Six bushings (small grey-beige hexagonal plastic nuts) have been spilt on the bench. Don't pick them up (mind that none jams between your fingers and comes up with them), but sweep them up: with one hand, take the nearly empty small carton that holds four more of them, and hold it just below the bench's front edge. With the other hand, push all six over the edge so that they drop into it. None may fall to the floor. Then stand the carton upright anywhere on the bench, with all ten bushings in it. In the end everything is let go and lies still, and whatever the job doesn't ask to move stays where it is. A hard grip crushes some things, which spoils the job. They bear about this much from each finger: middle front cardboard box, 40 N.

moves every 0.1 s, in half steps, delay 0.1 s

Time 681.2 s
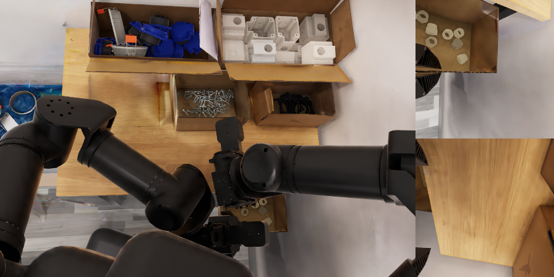C574 R568710272556583505581444519095e590599253 L561734244564577502504499400004e454674289

hold
R503500501e499498498
R505494509503500501500e498486494
R510482518503498503500e494470487
R517468526505496503500e491454480
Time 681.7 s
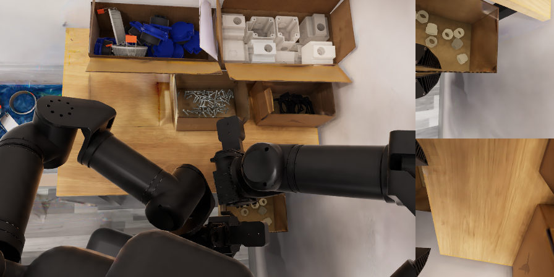C574 R568709273555583506582445518095e589597252 L561734244564577502504499400004e453674288

R525458536507498502500e487442473
R530446540509498501500e482432464
R535434541511500503500e478422453
R536422539512500504500e476416441
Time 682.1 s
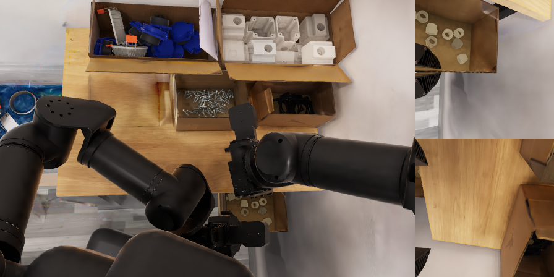C574 R572701279552585510583447518095e586585246 L561734244564577502504499400004e453674288

R540410537512502504500e470414430
R542398532514504504500e466416418
R542388524515506506500e462418405
R538380513516506509500e458424394
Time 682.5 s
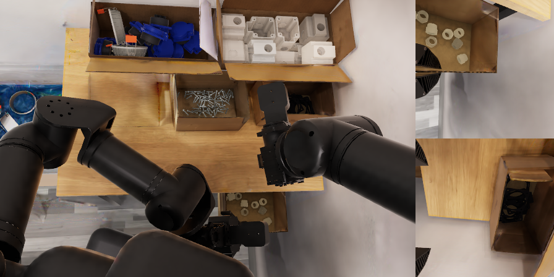C574 R579683285548586516586450513095e580569231 L561734244564577502504499400004e453674288

R533372504516508511500e458434386
R530368494518510511500e456446380
R522368484520510515500e452458375
R511370471520510516500e451470371
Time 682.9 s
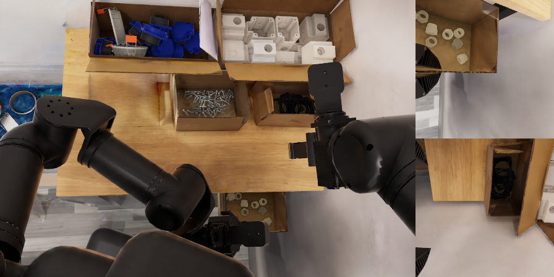C574 R584659284540589522591458503095e572556209 L561734244564577502504499400004e453674288

R506372462523512518500e452482370
R496378455523510520500e453496372
R490386451526508521500e455508378
R483396449526508521500e458518386
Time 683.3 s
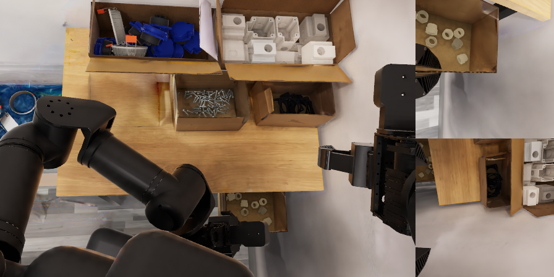C574 R583635276528590533596473492095e562553184 L561734244564577502504499400004e453674288

R480406446523506520500e461524397
R477416449523504520500e466528410
R478428453521504518500e471532421
R479440456518502517500e476530434
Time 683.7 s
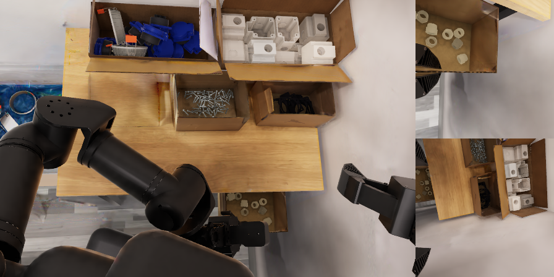C574 R578618266516587546598490486095e555558164 L561734244564577502504499400004e453674288

R480454465515500514500e480528448
R487466473511500509500e487522460
R492480484508500504500e492514477
R497492492e496506489
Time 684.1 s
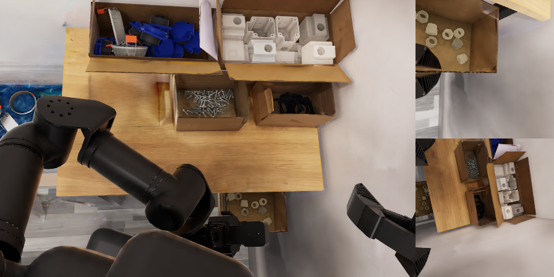C574 R574609259508583555599500485095e551562155 L561734244564577502504499400004e453674288

R501500496
R501502497
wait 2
L501498483496500499496
L501494464489500499496
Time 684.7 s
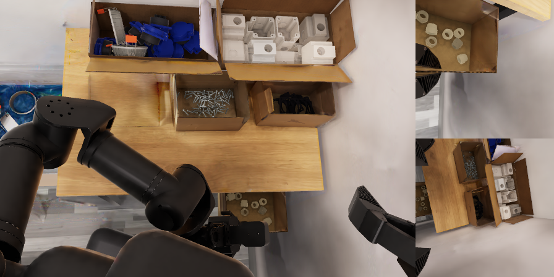C574 R573609259508583555599500485095e551563153 L561734244564577502504499400004e453674288

L503470446477500499496
L505446439470500499496
L508414461473500496496
L505394484478500497496
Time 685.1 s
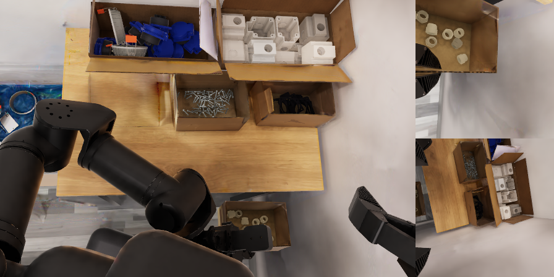C574 R573609259508583555599500485095e551563153 L561726233564576488503482402004e454675288

L506380504489498497496
L505380509497500497496
L506380517
L504384530
